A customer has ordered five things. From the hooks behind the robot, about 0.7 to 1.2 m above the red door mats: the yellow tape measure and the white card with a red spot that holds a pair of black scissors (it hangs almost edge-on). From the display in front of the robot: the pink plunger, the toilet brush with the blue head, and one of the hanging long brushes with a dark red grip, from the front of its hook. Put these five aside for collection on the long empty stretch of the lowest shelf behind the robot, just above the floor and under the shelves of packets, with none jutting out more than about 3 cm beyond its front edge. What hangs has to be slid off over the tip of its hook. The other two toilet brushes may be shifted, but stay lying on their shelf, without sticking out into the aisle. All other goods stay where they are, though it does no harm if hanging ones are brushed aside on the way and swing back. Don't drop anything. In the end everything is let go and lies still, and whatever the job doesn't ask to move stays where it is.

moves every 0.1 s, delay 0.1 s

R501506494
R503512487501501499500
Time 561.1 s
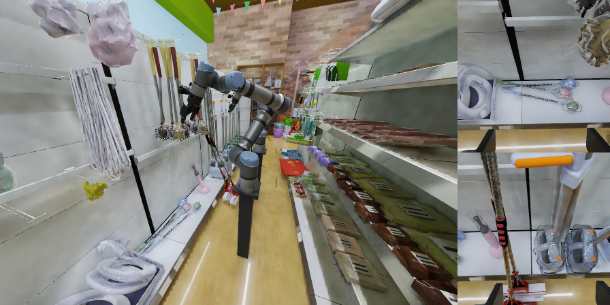C521 R501532654457589515531499595087 L438528454454588513532502595087

R503527475502503498500
R502541465503504497500
R495559456505507496500
R487573451506509495500
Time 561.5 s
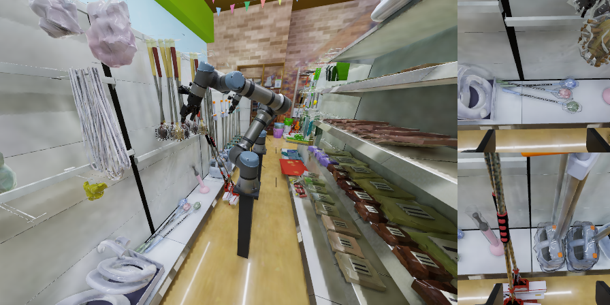C521 R502537649458589517533498594087 L438528454454588513532502595087

R478584449508512495500
R470590449510514494500
R465595451512515494500
R462597453513516494500
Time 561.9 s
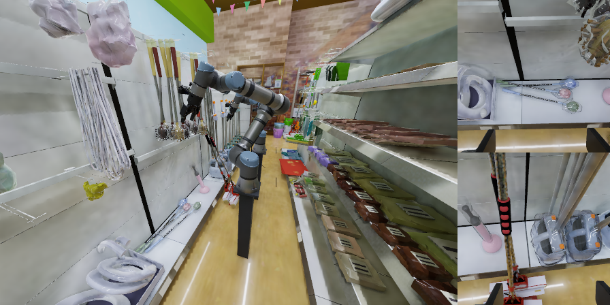C521 R497556637465590525541491591087 L438528454454588513532502595087

R461599456515517495500
R462601458516517496500
R462602461517517497500
R462603463518517498500
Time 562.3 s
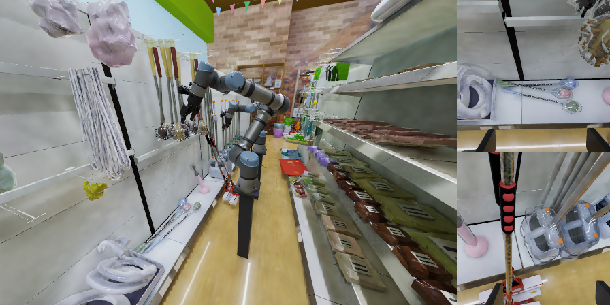C521 R488580626474588540552478582087 L438528454454588513532502595087

R461603464518516499500
R461604465518516500500
R459603465518514502500
R457602464517513503500
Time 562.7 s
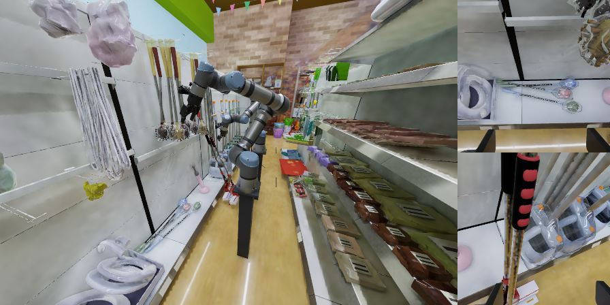C521 R479605617482581556563466570087 L438528454454588513532502595087

R455602463517512505500
R454602463516510506500
R454602462515509507500
R453602461514508507500
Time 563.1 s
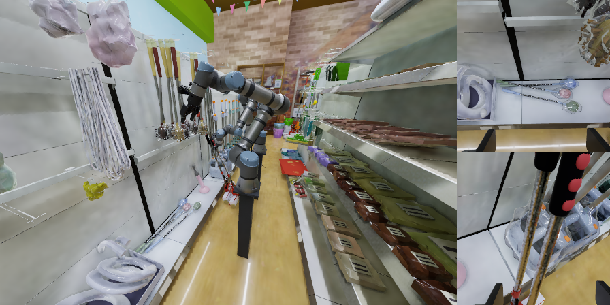C521 R468629609486571569571459558087 L438528454454588513532502595087

R453601460513506508500
R453601459513505508500
R453600458512504508500
R454600458512503509500
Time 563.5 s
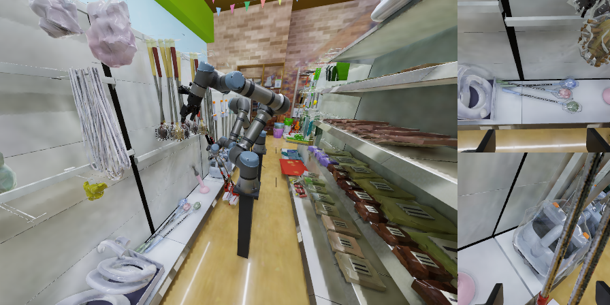C521 R457652599486562577576458549087 L438528454454588513532502595087

R453600458511502509500
R453600459511501510500
R451601462510501510500
R450601466510501511500
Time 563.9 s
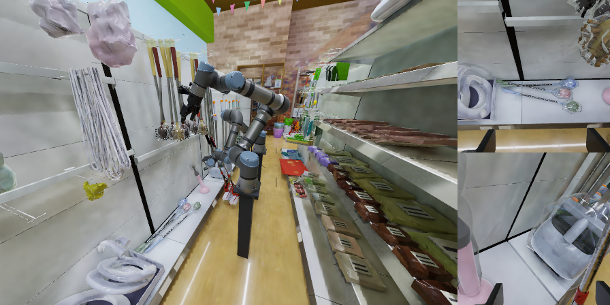C521 R445676589483553583581459543087 L438528454454588513532502595087

R447600476508501511500
R445599485507502511500
R445592500506502510500
R445585513505503509500
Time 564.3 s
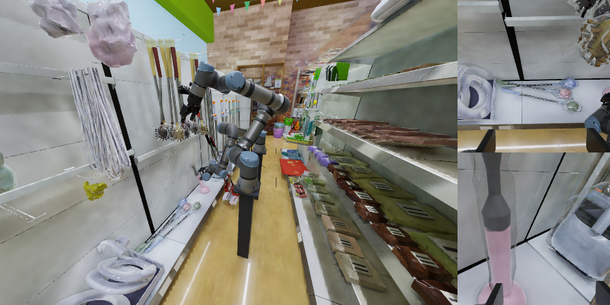C521 R432700582479546586584464539087 L438528454454588513532502595087

R452570523503504508500
R458558529502504506500
R468543528501504505500
R476531525501503503500
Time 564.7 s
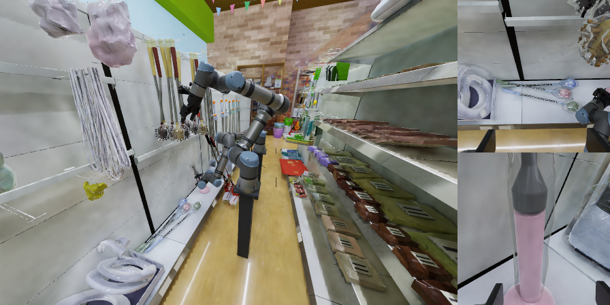C521 R420718585479542588588469536087 L438528454454588513532502595087

R484520518501502502500
R491512511
R495507507
R498504504
